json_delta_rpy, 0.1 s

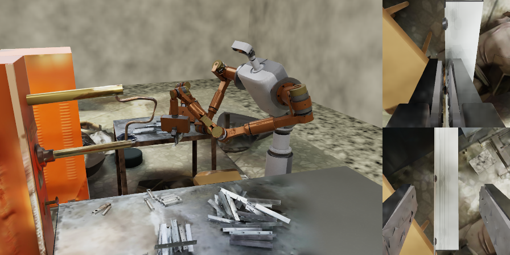R 412 -146 150, 28 37 -88, 82 -58 2, 34. L 459 -65 131, -7 -7 -99, 82 -57 -1, 2. Camera 979 1616 855, -32 -88 -34, -94 34 0

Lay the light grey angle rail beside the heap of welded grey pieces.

{"right": {"position": {"x": -6.5, "y": -14.6, "z": 4.3}, "rotation": {"roll": 0.2, "pitch": 0.0, "yaw": -0.2}, "grip": 0.53}, "left": {"position": {"x": 3.0, "y": 12.5, "z": -8.2}, "rotation": {"roll": 0.1, "pitch": 0.2, "yaw": 0.0}, "grip": 0.00}}
